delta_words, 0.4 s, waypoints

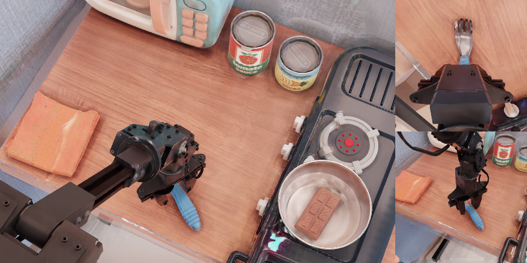R -35 818 264, -1 100 -3, 86 2 51, 33. Camera 849, 0 92 39, 100 0 0

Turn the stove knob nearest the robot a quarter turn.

R right 64 up 38 away 6 tipnear 5 ccw 21 tipright 7 close 23
